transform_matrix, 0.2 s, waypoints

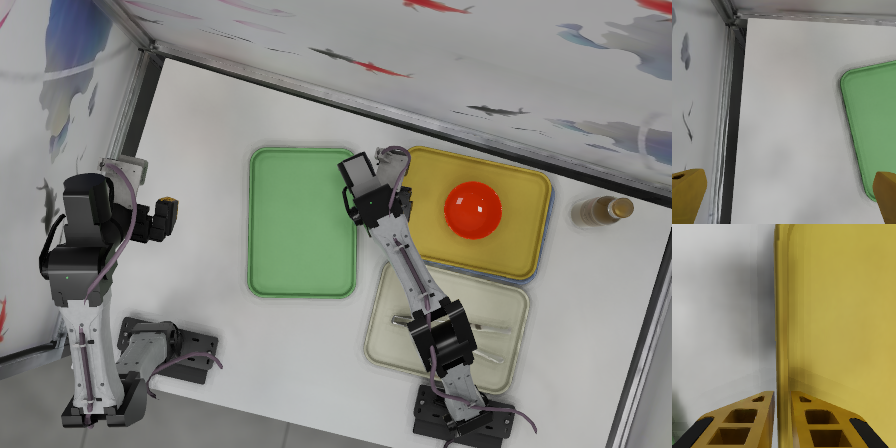R 391 -75 60, 24 -24 -94, 2 -97 25, 8. L 275 355 321, 49 0 -87, 0 -100 0, 94. Camera 255 1 1543, 4 2 -100, 22 -98 -1
right matrix: 0.970 0.020 0.243 0.391 0.080 -0.967 -0.241 -0.075 0.230 0.253 -0.940 0.060; gripper: 0.008
left matrix: 0.871 -0.003 0.492 0.275 0.000 -1.000 -0.005 0.355 0.492 0.004 -0.871 0.321; gripper: 0.094

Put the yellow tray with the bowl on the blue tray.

right matrix: 0.966 -0.006 0.259 0.390 0.074 -0.951 -0.299 -0.088 0.248 0.308 -0.919 0.059; gripper: 0.000
